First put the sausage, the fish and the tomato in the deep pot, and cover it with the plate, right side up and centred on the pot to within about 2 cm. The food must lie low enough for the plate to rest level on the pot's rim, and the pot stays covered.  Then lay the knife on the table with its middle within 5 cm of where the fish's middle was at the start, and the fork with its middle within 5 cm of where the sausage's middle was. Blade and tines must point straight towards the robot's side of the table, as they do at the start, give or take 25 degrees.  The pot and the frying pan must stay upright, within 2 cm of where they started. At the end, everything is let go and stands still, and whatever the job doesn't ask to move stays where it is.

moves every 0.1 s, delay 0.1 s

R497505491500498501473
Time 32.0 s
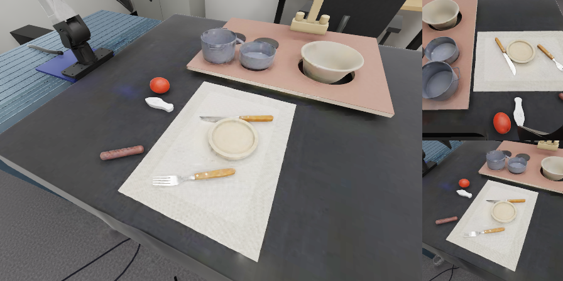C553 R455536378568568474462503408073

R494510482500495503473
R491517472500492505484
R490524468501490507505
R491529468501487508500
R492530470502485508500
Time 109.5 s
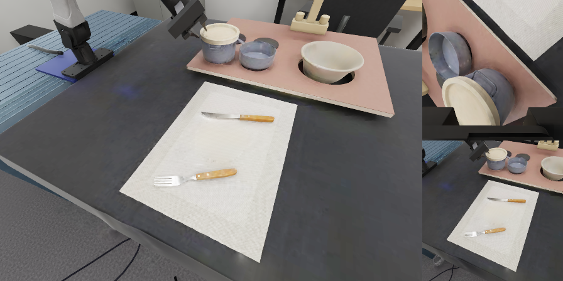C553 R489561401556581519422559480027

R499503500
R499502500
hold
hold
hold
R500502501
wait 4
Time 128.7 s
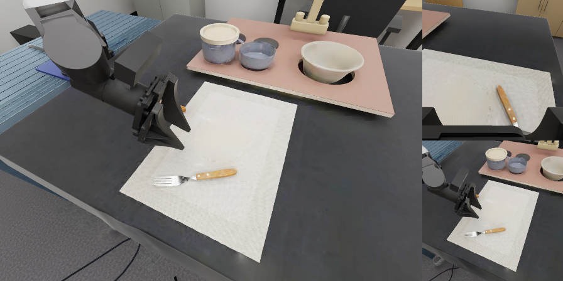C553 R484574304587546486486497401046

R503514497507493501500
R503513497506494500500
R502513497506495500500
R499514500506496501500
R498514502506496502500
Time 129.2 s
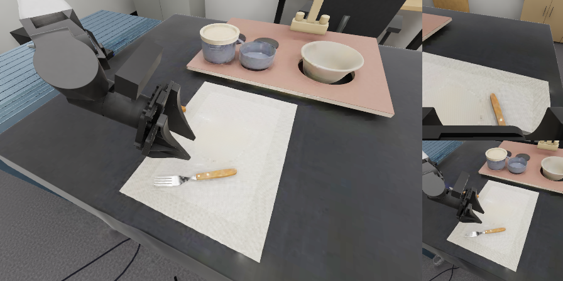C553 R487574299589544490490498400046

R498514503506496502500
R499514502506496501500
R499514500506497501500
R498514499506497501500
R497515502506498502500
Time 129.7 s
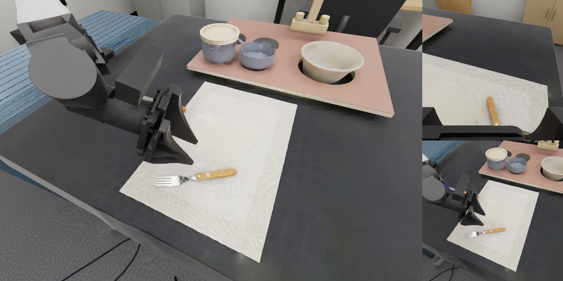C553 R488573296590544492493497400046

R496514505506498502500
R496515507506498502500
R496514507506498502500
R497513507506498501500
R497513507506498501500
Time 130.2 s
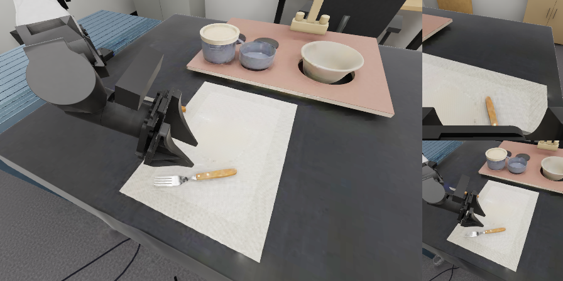C553 R488574296590544494494498400046

R497513506505499501500
R497510504504499501500
R498505502
R499503502
hold
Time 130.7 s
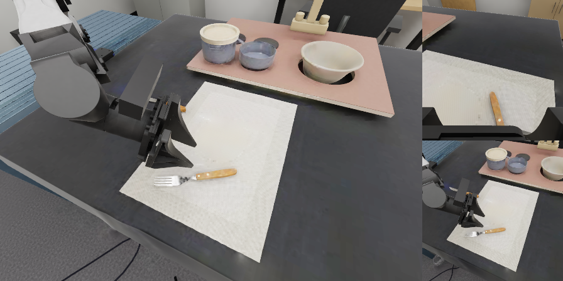C553 R487577298589545497495503400046

hold
hold
R505506495499501501500
R510512491
R514519487499502501500
R513522488500503502500
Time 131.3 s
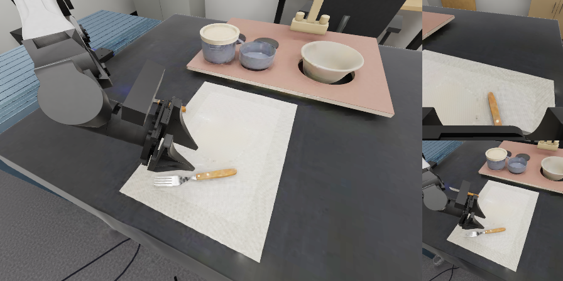C553 R489580295590544497495502400046

R510519490501503503500
R509515494500503503500
R509510496
R508508499
R508507498
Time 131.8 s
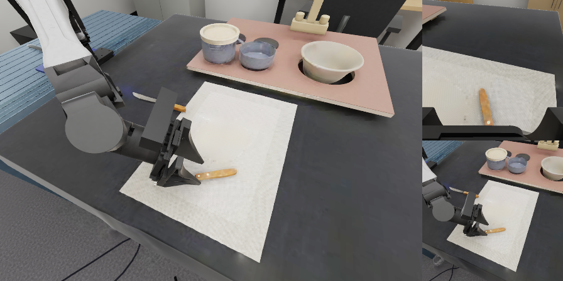C553 R491587292589546496494503400046

R506508498
R506508498
R506508497
R506506497
R507502497
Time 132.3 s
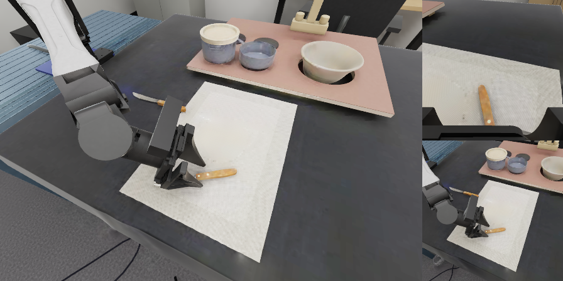C553 R492591293588548497493505400046

R507498496498502499500
R507497496497502499500
R507497496497502499500
R506497496497501499500
R505498497
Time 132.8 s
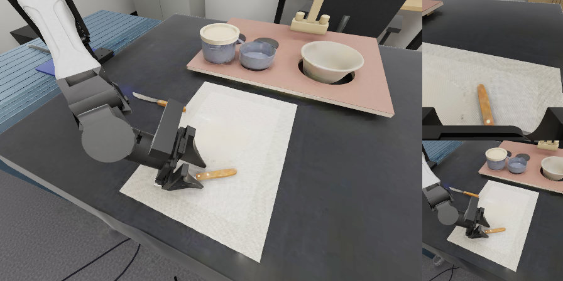C553 R493591292588547495493504400046

R503498498
R501498498
R500498498
hold
hold
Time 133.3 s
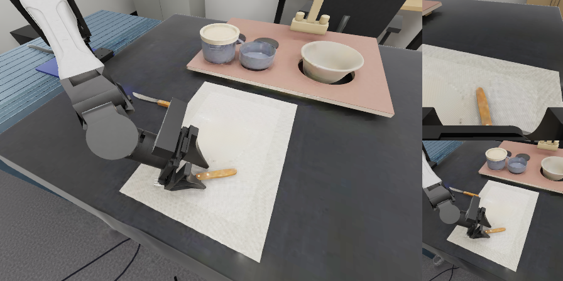C553 R493591292588547494492503400046

hold
hold
hold
R499501501500500500460
R499501501500500500460
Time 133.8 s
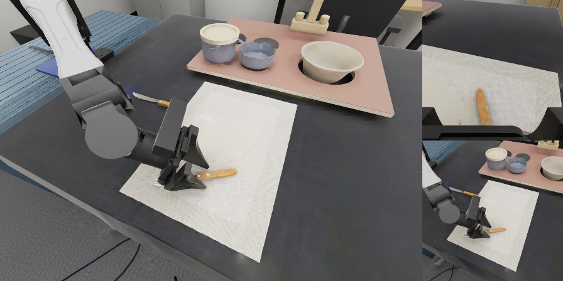C553 R494591292588547494492502400032

R499501501500500500468
R499502501501500501488
R499502502501500501489
R498502502501500501489
R499502502
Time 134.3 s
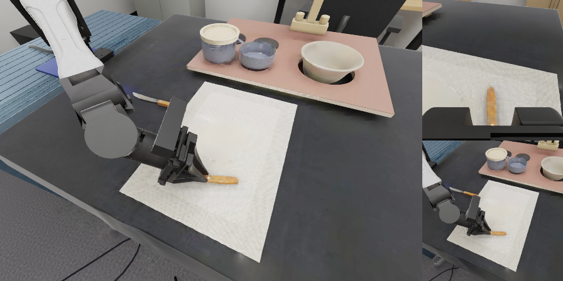C553 R494591292588546494492502400012

R499502502
R499502502
R499502502
R499502501
R499502501
R499502502
R499502501
R499502501
R499502501
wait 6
R496490502501502500490
R493479503501504500490
R485468506500506500490
R479457505499508500490
R472454504497509498490
R470451501493509496490
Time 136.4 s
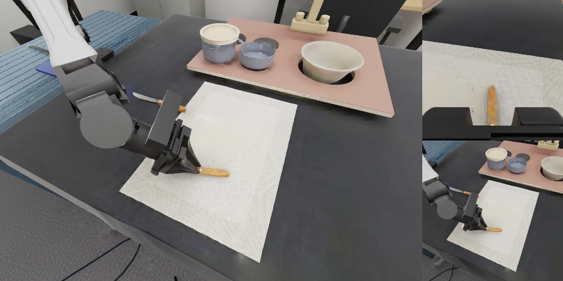C553 R487590299585553494487510401012

R466453497491509494490
R466454491488509492490
R467456490486509491490
R468459491486508491490
R469459493486508492490
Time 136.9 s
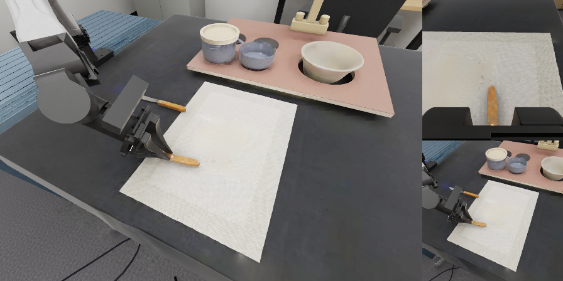C553 R469588306582556487477512404012

R470458492486508492490
R469459492485508492490
R468459492485507492490
R469464492486507492490
R471469492486506493490
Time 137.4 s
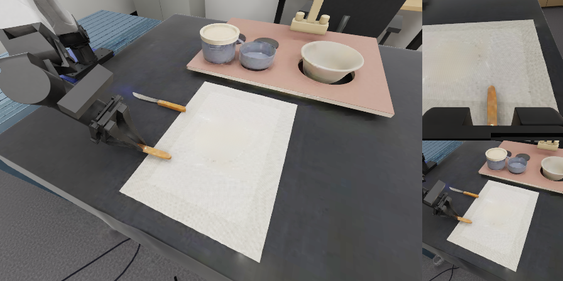C553 R452587310581555478467511406012

R484470489486504493490
R491477488487502493490
R496481487486501493490
R498480488487501494490
R500483487488501494490
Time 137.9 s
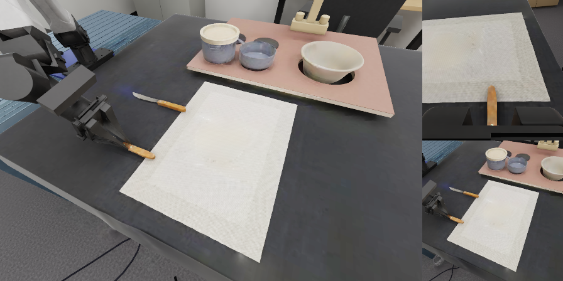C553 R445590312580554474463510408012

R502482485488500494490
R503485485488500494490
R503487486489500495490
R503489486490500495490
R503492487492500496490
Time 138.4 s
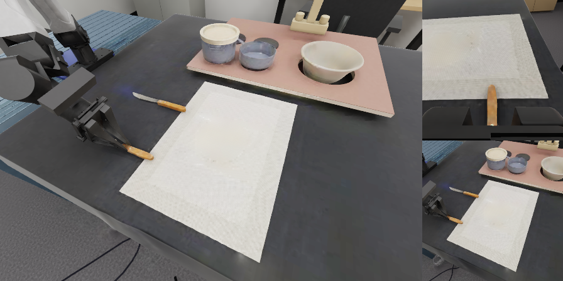C553 R445591312581552471462507408012

R503495488492500496490
R502498489493500496490
R502499490494500497490
R501499492495500497490
R500499493496500498490
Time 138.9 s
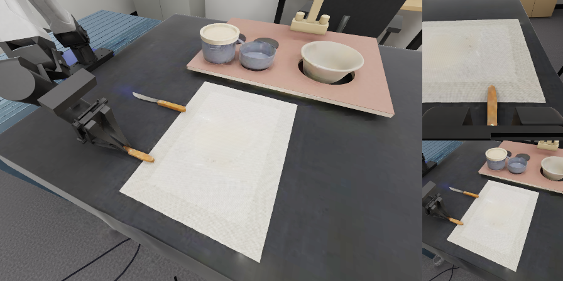C553 R445591310582549470463504407012

R500499494496500498490
R500499495497500498490
R499499494497500498490
R499499495497500499490
R499499497
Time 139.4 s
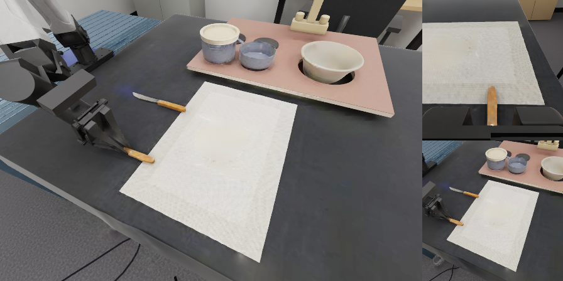C553 R446591309583547469463503407012

R499499498
hold
hold
hold
R500499499500501500525
R500499499500501500525
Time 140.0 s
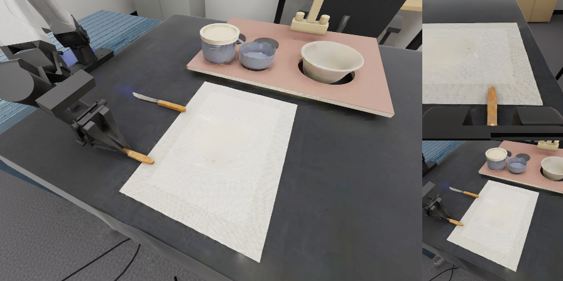C553 R445591309583547469463503407013

R500499499500501500523
R501498499
R502497500
R502497500
R502497500
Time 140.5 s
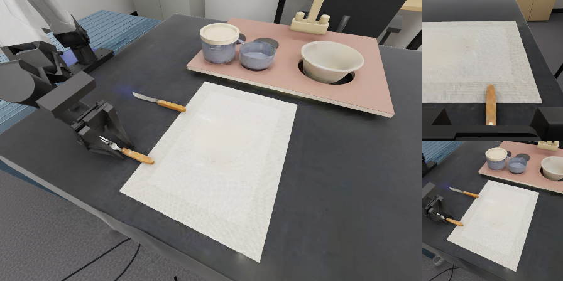C553 R445591309582547468462503408036

R502497500
R502497500
R502497500
R501497500
R501497500
R501497500
R501497500
R501498499
R500498499
R501498500
R501498500
R501498500
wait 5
R500488500
R500477500
R499464502499499500538
R498454503499499500538
R497450506499499500526
R494452510501499500505
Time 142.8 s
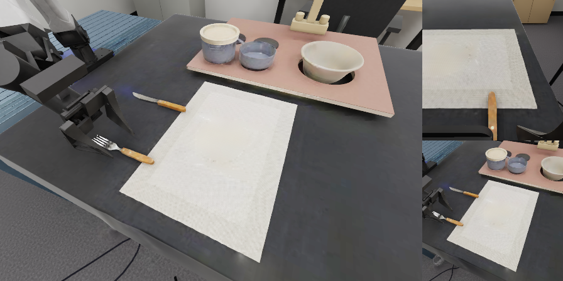C553 R445580309582546467462501407075

R492459514
R490464516504500501500
R490472514504500502500
R491477512503500502500
R494486508503500502500
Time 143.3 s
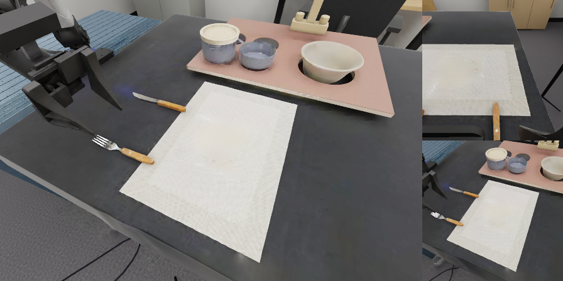C553 R443565313583545467462501407075

R495493505
R496497502
R497497501
R498495499
R498495499
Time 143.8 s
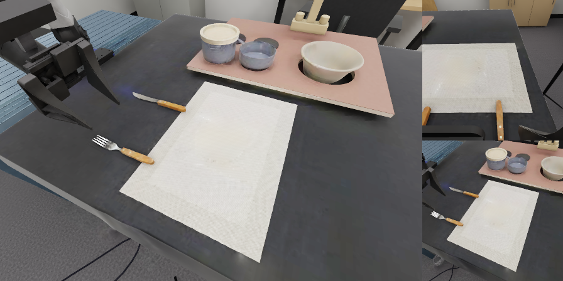C553 R442565315582547468462503408075

R498494498
R499496499
R499498500
hold
hold
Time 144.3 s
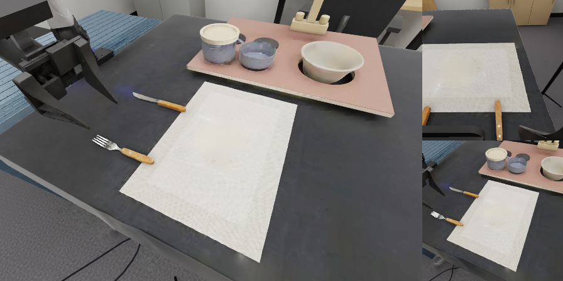C553 R441564315582548468462503408075

hold
hold
hold
hold
hold
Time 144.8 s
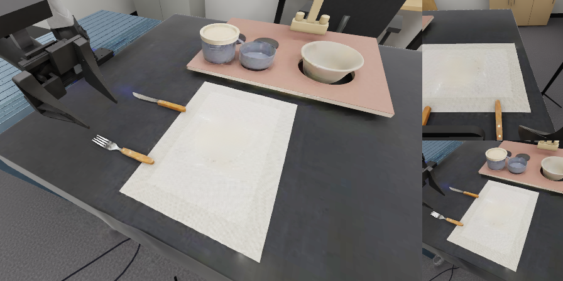C553 R441564315582547468462503407075

hold
hold
hold
hold
hold
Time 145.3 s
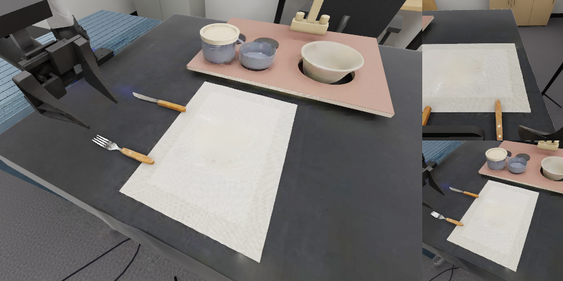C553 R441564315582547468462503407075

hold
hold
hold
hold
hold
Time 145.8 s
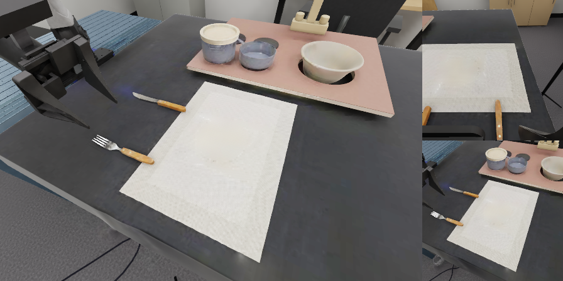C553 R441564315582547468462503407075

done
